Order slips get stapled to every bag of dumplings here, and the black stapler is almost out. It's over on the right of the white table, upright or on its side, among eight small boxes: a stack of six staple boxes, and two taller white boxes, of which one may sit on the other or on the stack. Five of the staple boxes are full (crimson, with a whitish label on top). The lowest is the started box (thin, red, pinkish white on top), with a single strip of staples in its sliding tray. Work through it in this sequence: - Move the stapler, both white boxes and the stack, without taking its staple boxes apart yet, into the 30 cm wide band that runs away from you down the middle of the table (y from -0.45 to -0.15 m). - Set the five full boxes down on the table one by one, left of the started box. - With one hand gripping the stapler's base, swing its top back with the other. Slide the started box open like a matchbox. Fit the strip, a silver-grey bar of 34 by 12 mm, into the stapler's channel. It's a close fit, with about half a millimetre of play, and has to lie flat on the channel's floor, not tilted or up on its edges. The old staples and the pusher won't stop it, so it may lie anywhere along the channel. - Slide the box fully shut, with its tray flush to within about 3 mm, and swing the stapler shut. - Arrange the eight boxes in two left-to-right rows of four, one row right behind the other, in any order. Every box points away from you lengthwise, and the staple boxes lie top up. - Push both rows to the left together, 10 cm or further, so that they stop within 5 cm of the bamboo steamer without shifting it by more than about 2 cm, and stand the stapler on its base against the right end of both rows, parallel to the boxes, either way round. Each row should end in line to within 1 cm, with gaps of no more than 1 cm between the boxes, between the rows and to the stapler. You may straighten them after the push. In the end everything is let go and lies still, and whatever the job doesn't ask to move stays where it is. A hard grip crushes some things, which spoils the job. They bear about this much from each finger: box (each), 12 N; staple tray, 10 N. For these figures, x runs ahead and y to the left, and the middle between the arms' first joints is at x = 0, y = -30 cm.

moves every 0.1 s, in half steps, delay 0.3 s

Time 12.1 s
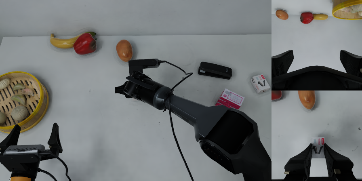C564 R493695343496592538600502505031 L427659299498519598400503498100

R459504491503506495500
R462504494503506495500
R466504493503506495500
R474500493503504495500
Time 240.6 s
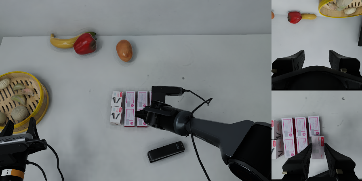C564 R512701321503594533600500493036 L418655301487524596401500486052

R493516506
R495512505
R495506503
R496502501
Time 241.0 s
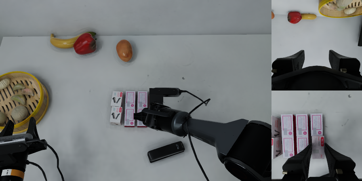C564 R510704321502594533600499497036 L418655301487524596401500486052

hold
hold
hold
hold
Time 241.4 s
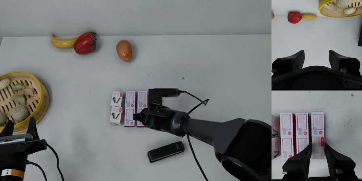C564 R510705321501594533600500498036 L418655301487524596401500486052

hold
hold
R500500500500500500506
R500500500500500500506
hold
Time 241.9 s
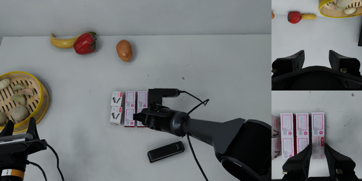C564 R510705321501594533600500498036 L418655301487524596401500486052

hold
hold
hold
R500466498500486500500
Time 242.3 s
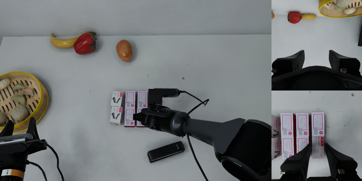C564 R510705321501594533600500498041 L418655301487524596401500486052

R501432496498474498500
R503430487498460498500
R505442478495456497500
R509466474495454497507
R512480469495454495507
R511488467495454497506
